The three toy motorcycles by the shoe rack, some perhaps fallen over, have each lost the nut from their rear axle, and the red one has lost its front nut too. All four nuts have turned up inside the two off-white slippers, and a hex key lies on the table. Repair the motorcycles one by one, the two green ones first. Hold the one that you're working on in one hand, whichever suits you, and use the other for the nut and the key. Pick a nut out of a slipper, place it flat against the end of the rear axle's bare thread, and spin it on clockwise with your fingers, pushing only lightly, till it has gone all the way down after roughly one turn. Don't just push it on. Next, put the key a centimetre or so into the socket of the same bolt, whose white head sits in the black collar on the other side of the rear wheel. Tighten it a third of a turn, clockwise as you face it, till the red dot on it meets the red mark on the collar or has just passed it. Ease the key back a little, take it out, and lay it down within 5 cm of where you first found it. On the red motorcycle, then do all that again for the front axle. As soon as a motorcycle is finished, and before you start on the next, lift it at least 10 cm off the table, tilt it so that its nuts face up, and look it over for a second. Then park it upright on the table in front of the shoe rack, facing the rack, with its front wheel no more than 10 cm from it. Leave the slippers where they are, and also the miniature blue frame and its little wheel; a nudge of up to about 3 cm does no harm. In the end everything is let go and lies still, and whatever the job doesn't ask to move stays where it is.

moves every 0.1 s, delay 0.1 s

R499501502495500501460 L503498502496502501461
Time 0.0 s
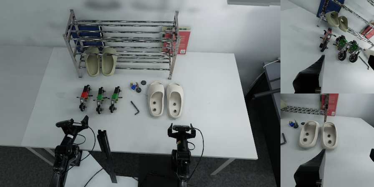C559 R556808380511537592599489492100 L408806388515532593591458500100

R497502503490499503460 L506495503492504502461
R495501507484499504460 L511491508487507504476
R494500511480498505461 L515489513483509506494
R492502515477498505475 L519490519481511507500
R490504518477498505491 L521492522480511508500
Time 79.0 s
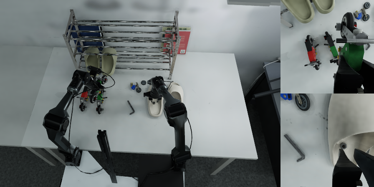C559 R519826428499600501600501500027 L434790429515595529592497462023

L531518513498493500490
L536523513498492500490
L528518512499493499490
L526521513500491500490
L526524515500489501490
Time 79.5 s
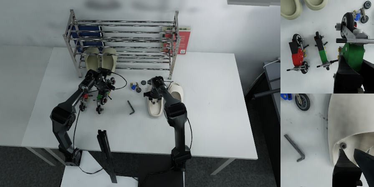C559 R519826428499600501600501500027 L446797431512596524596495471023

L530530517500487502490
L523524514500490501490
L520526515501490501490
L520529518502489501490
L522533520502488501490
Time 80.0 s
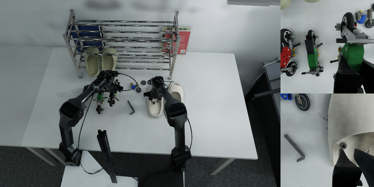C559 R519826428499600501600501500027 L455808434505597522599498486023

L516525516502491501490
L511522516503494500490
L507520518503496500490
L506520519504496500490
L505515516503498500490
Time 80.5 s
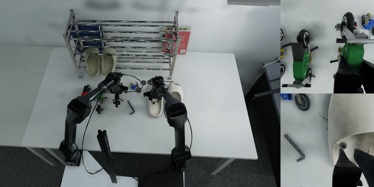C559 R519826428499600501600501500027 L460818438500598522600501498023

L504512515503499499490
L503510515503500499490
L503510515503500499490
L502510514
L501507512
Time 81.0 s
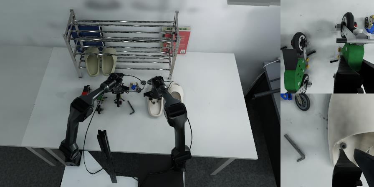C559 R519826428499600501600501500027 L461823441499598522600501499023

L500507512
L500507513503501499490
L500508514503501499490
L501507513
L501505511
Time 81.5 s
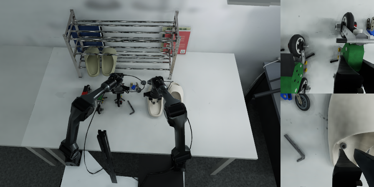C559 R519826428499600501600501500027 L461825443499597522600501499023

L500503509
L500502509
L500502508
L500502507
L500501504
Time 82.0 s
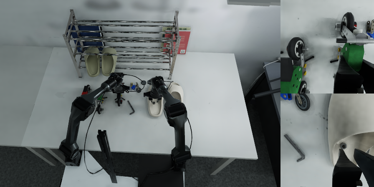C559 R519826428499600501600501500027 L461826444500597524600501499023

L500501502
L500501501
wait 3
L500501501500500500521
L500501501500500500521
L500501500500500500516
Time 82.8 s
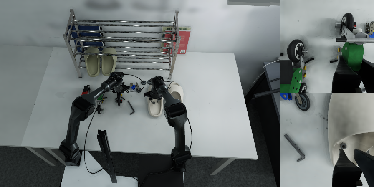C559 R519826428499600501600501500027 L461826446500597525600500498034

L499502498
L499502497
L499502497
L499501497
L500494495
L500486493
L499474490
L500462488
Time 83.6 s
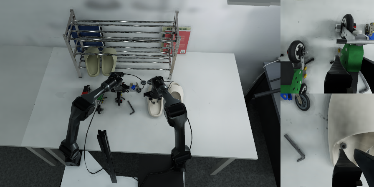C559 R519826428499600501600501500027 L461825446500597525600501499042

L499458490501500499518
L497461492502500498518
L485468489502500498509
L475471486
L475478487
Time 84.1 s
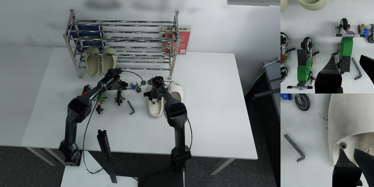C559 R519826428499600501600501500027 L458812442500596527600501498060

L471482486500500497500
L468485483499500496500
L465485481498500495500
L478488488499500496500
L477493489
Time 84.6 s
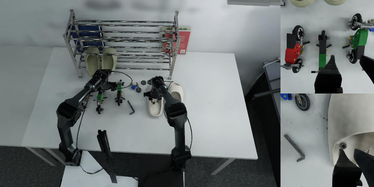C559 R519826428499600501600501500027 L444806436502597525600498499060

L475497488500501499500
L474499486
L480497490501500500500
L486501494
L490505496501500500500
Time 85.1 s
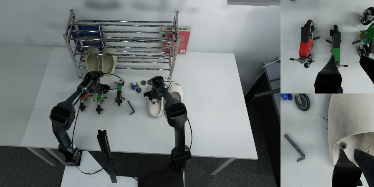C559 R519826428499600501600501500027 L434806432501597524600499499060

L492507497
L492506498501500500500
L495501499
L498501501
L500502502
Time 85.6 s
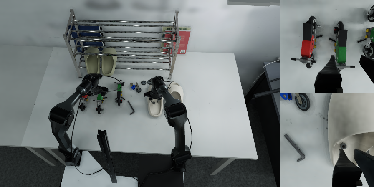C559 R519826428499600501600501500027 L431810430501597523600500499060

L500504502
L500505502
L500505502
L500504501
L500503501
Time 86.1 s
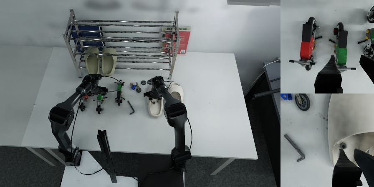C559 R519826428499600501600501500027 L431811431501597525600499498060

L500503500
L500502500
L499502500
L500502500
L500502500
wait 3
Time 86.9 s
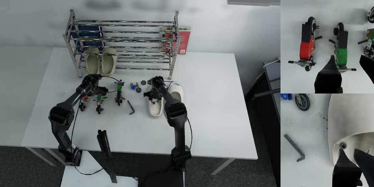C559 R519826428499600501600501500027 L431812431501597525600499498060

hold
R499502500500496499500 L499505501
R499504499500491499500 L499510502
R498509499500484499500 L499517504501500501500
R497514498500479499500 L499521505
R497519499499484499500 L500522506
R497522499499490500500 L501521507
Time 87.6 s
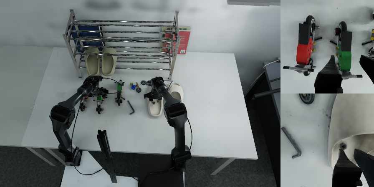C559 R520827427500600501599500514027 L430818432501597525600500497060

R497522499499496500500 L500519507
R497520499 L500518506
R497516500 L500515505
R496514500 L500512504
R496510499 L500506503
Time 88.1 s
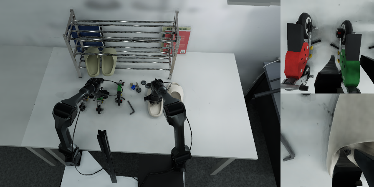C559 R520833427500600501598499519027 L431826434500597525600500497060

R497509499 L500502501
R497509499499499500473 L500500501500499499460
R497509499499499500473 L500500500500499500460
R499509498499499500486 L500500500500499500460
R499509498499499500486 L500500500500499499474
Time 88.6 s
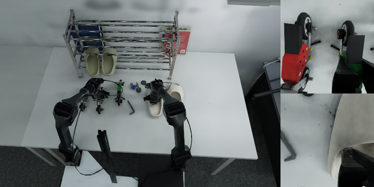C559 R519833428500600501598500519016 L430827435501597525600500497025

R499508498499499500486 L500500500500499500479
R499508499 L500500500500499500479
R499508498 L500500500500499500479
R499497498 L500492500
R499486498 L500485499
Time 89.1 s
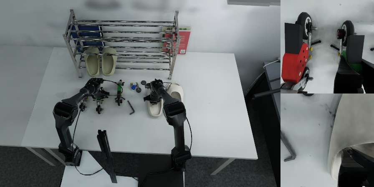C559 R519834428500600502598500520016 L430827435500597525600500498023

R500477498 L500478499
R500468499 L501472501
R499471500 L502474502
R500479500 L501480502
R500487500 L501486501
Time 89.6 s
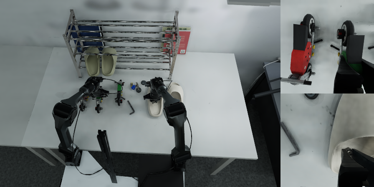C559 R519828427500600500598500520016 L430823434499597524600501499023

R500490500 L502488501
R500490500 L502488502
R500490500 L502488502
R500491501 L502491502
R500494501 L501494501
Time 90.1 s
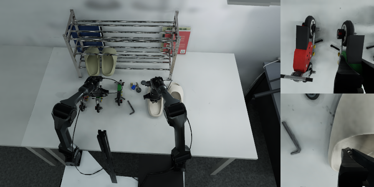C559 R519826427500600500598500520016 L430821435499597524600501499023

R500498500 L501498500
hold
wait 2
R499493500500499500490 L500493500
R499486500500498500490 L500485500500501499490
R496478503504491499490 L506473504504503494490
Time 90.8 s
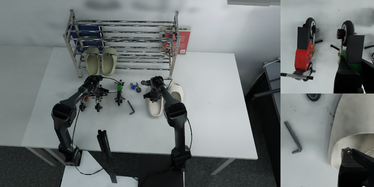C559 R519824427500600501598500521016 L430819435500597525600501499023

R493473506507484499490 L513464507508506489490
R490473508510479499490 L518461509511508485490
R489474508511476498490 L521461511512510483490
R488476508511476497490 L522463514513511482490
R488476509511476497490 L523463517513511482490
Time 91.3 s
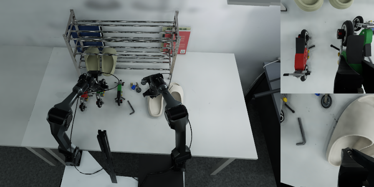C559 R517814430499599510591497542016 L436805437519592533598484488023

R488476510512476496490 L523464518514511482490
R488475510512476496490 L523464518514511482490
R487474511513476496490 L522464517514511482490
R486473512514476496490 L522464517514511482490
R486473513514477496490 L522464516514511482490
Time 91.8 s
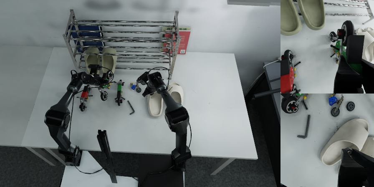C559 R513804432497597523572486568016 L445792442547578541588464468023

R486472513515477496490 L522464515514510482490
R485471513515477496490 L522466512513510482490
R484471513515477496490 L523469509512511482490
R483470513515477496490 L523471507511511482490
R482470513515477496490 L522471506511511482490
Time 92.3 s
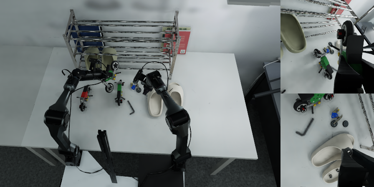C559 R509794436492592537546470583016 L454776447570555546571453447023

R480470513515477496490 L518475505509509484490
R479470512515478496490 L513479505507507486490
R477470512515478497490 L508488503504504491490
R475470511515478498490 L504496502501502495490
R473470511515477498490 L502501502
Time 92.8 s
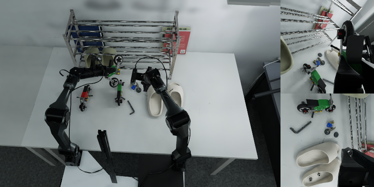C559 R503783440484585550517453587016 L459767448583536544556450434023

R472470510515478498490 L502503502
R472469509516478498490 L502504502
R472471509516478498490 L502503502
R471471509516479498490 L501503502
R471471509516479498490
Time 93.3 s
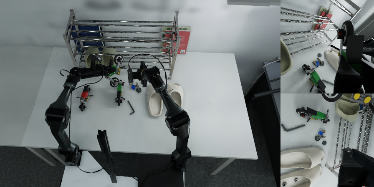C559 R495771444471576558488437577016 L460767449583535543556449434023

R470472508517480498490
R470474508517480498490
R470474508517480497490
R470474508517481497490
R471475507517482498490
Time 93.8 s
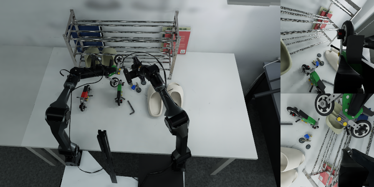C559 R486759446456564563466423554016 L460767449583535543555448434023

R473478507516485498490
R477483506513488499490
R479492508509492500490
R481499510505495501490
R482503511503497502490
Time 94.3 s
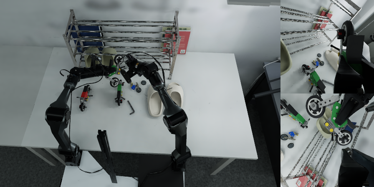C559 R479752448447554565454417532016 L460767449583535543555448434023

R484504511502498502490
R486504510502499502490
R487504509
R487504508
R487504508
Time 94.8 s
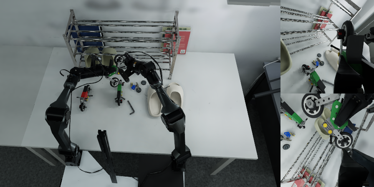C559 R475753451446554565453417530016 L460767449583535543555448434023

R490503507
R492502505
R493501504
R493500504
R493500504
R493501504
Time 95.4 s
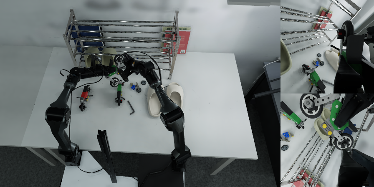C559 R474754452445553565453417529016 L460767449583535543555448434023

R495501503
R497501501
hold
hold
hold
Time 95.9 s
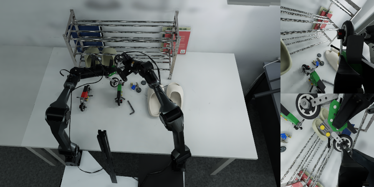C559 R472754453445552565455416529016 L460767449583535543555448434023

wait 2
R500503502
R500505505
R500504505
R498504505
R495503504
R496500504
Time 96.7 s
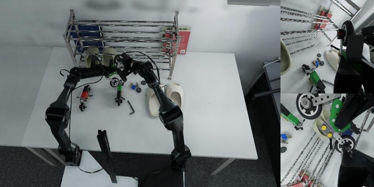C559 R472756454445553565454416530016 L460767449583535543555448434023

R498499503
R499498501
R499497501
R499497501
R500497500
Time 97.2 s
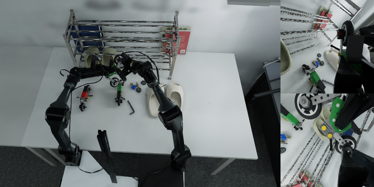C559 R471757455445552565455416529016 L460767449583535543555448434023

R500499500
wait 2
R498501502
R496502504
R497502504
R498502502
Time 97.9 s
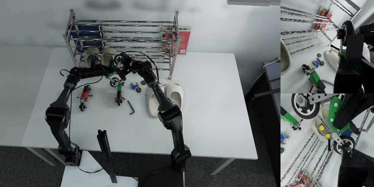C559 R470756455444552565455415529016 L460767449583535543555448434023

R500502501
hold
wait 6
R498502501
R497503503
R496503503
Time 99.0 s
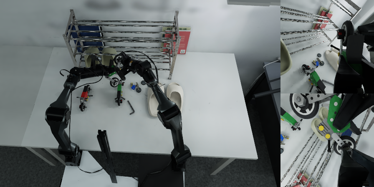C559 R470757456445552565455415529016 L460767449583535543555448434023

R497503501487510515490
R498501500475521530490
R499501500466530541490
R499501500463533546490
R499500500462533547490
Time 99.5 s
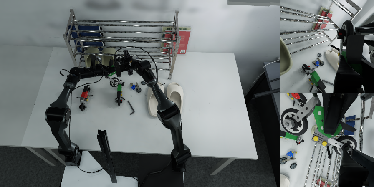C559 R469758457445553565490419558016 L459768449583535543555448435023

R499500500462533548490
R499500498462533548490
R499499498462534548490
R499499499462534548490
R500498499462534547490
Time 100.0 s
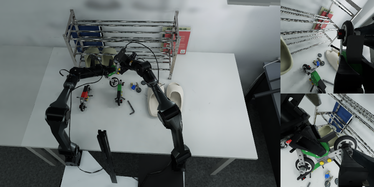C559 R469758457445552565563476574016 L459768449583535543556448435023

R501498500463534546490
R501498499463534546490
R501498500464534546490
R502498500464534546490
R502498500464534546490
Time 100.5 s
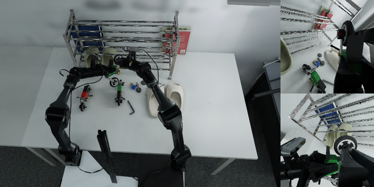C559 R468758456444553564580556524016 L459768449583535543555448435023

R502498500464534545490
R502498500464534545490
R503498500464533545490
R503498500463533545490
R503499499463533544490
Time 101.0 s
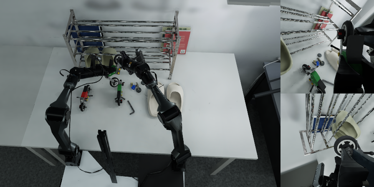C559 R468758457444552565524585453016 L459768449583535543555448435023

R503499499475522529490
R502499500488511514490
R502499500497504504490
R502499500
hold
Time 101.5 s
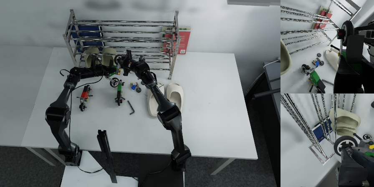C559 R468758457444552565484570430016 L460768449584535543555448434023

hold
hold
hold
R501499500501500499517
R501499500501499499517
R501500500500499500512
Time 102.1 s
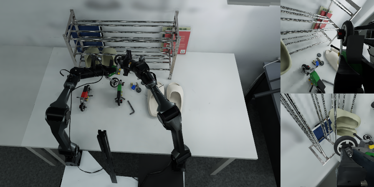C559 R468758457444552565484570430024 L460768449584535543555448434023

hold
hold
hold
hold
R500498499
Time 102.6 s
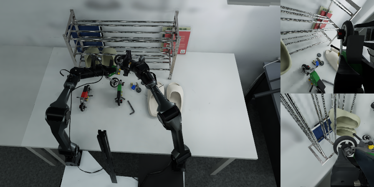C559 R468758456444552564485570430031 L460768449584535543555448434023

R500499499
hold
hold
R500500499513490485500
R500500500525479470500
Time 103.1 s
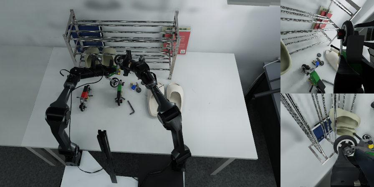C559 R468758456444552564487571431031 L460768449584535543555448434023

R499499500535470459500
R499497501538467455500
R500497501539466454500
R500497502539466455500
R500497502539466455500
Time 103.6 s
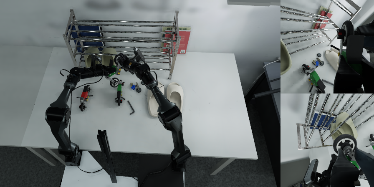C559 R468758455444553564554582478031 L460768449584535543555448434023

R500497502540466455500
R500497502540466455500
R500497502540466455500
R500498503539467455500
R500498502539466455500
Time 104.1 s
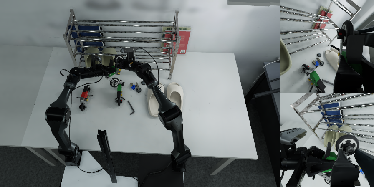C559 R468758455444552564582527550031 L460768449584535543555448434023

R500500502538466454500
R499503502537466453500
R499505502537467453500
R499505502537467454500
R499505502525478468495
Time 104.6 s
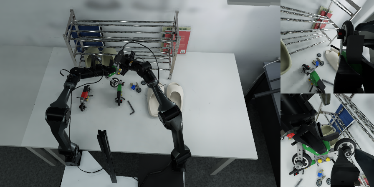C559 R469756455444551565539447575031 L460768449584535543555448434023

R499505502512488483495
R498505502503496494495
R498504502500499498495
R498505502499500499495
R498504502499500500495
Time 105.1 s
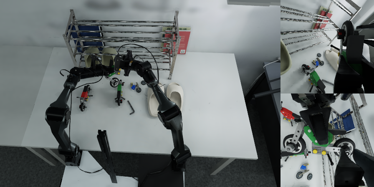C559 R469756456444551565515429569022 L460768449584535543555448434023

R498504501499500500495
R499502501499500500495
R499501500500500500495
R500501500500500500495
R500501500500500500495
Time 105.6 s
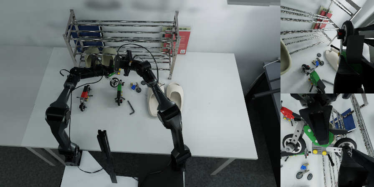C559 R469757456444552565515429569016 L460768449584535543555448434023

R500501500500500500495
R499502503500500500508
R498504506
R498504505487512515500
R499504504474523530500
